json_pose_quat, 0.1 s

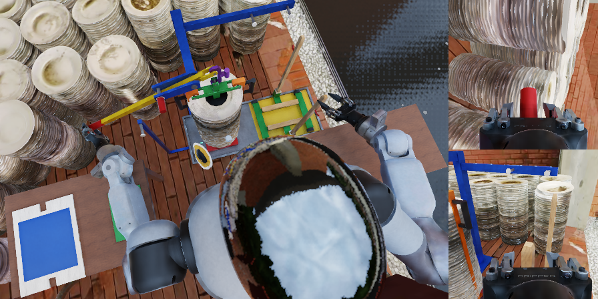R 346 -443 570, 86 29 -42, 32 -95 0, 53. L 524 505 494, 82 43 -39, 24 37 90, 50. Camera 50 58 1474, 22 -6 -97, -28 -96 0
{"right": {"position": [0.346, -0.443, 0.570], "rotation": [0.085, -0.831, -0.137, -0.532], "gripper": 0.053}, "left": {"position": [0.524, 0.505, 0.494], "rotation": [0.335, 0.352, 0.755, 0.439], "gripper": 0.050}}

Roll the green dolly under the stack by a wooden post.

{"right": {"position": [0.352, -0.441, 0.566], "rotation": [0.083, -0.832, -0.136, -0.531]}, "left": {"rotation": [0.335, 0.352, 0.756, 0.439]}}
